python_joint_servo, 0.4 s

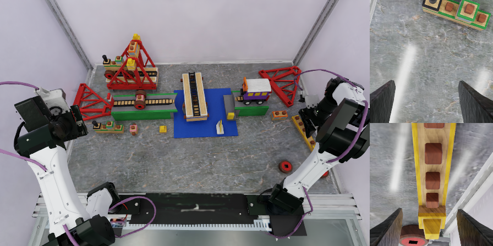R joints -32 115 87 -63 1 -44, 281 -507 58, -3 0 -100, 22 -97 -1, 48. L joints 31 53 62 -55 9 9, 217 407 230, 67 21 -71, 30 -95 -1, 54. Camera -110 4 850, 49 3 -87, 1 -100 -3
right.servo_j([-0.550, 2.001, 1.513, -1.104, 0.022, -0.764])
right.gripper.move(0.048)
left.servo_j([0.537, 0.921, 1.083, -0.957, 0.164, 0.164])
left.gripper.move(0.054)

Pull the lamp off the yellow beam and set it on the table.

right.servo_j([-0.553, 2.004, 1.524, -1.082, 0.004, -0.792])
right.gripper.move(0.047)
left.gripper.move(0.055)
